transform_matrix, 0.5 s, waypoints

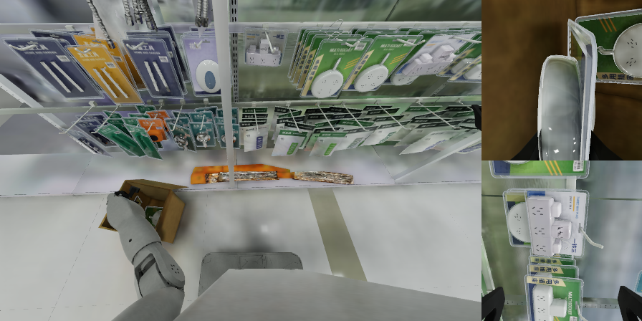R 524 -616 925, 100 5 -4, 4 0 100, 89. L 395 683 292, 7 38 -92, -17 -91 -39, 30. Base. Camera 160 59 1164, 54 0 -84, 0 -100 0
right matrix: -0.052 0.035 0.998 0.524 0.999 0.002 0.052 -0.616 0.000 0.999 -0.035 0.925; gripper: 0.089
left matrix: 0.983 -0.170 0.067 0.395 -0.183 -0.906 0.381 0.683 -0.004 -0.387 -0.922 0.292; gripper: 0.030
base: 0.000 0.000 0.000

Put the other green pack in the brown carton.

right matrix: -0.052 0.035 0.998 0.524 0.999 0.001 0.052 -0.616 0.001 0.999 -0.035 0.925
left matrix: 0.983 -0.170 0.067 0.396 -0.183 -0.906 0.381 0.681 -0.004 -0.387 -0.922 0.230; gripper: 0.000
